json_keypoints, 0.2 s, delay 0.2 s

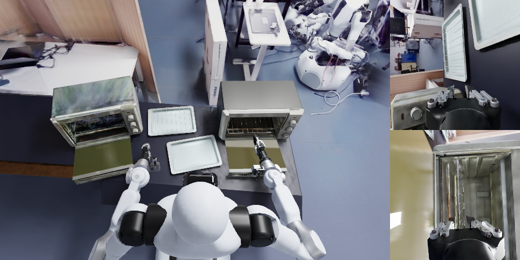R 572 -361 104, 98 17 -13, 13 1 99, 27. L 499 274 122, 87 2 -50, -50 -1 -87, 27. Camera -140 24 1312, 53 -1 -85, 1 -100 2
{"right": {"points": [454.9, -382.4, 119.7, 569.0, -361.7, 80.9, 575.1, -361.3, 127.7]}, "left": {"points": [395.1, 272.0, 181.0, 487.7, 273.6, 101.1, 511.0, 274.1, 142.0]}}

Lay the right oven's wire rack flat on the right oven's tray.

{"right": {"points": [496.8, -374.5, 113.9, 611.0, -353.9, 75.1, 617.0, -353.4, 121.9]}, "left": {"points": [395.1, 272.1, 181.0, 487.6, 273.7, 101.0, 511.0, 274.2, 142.0]}}
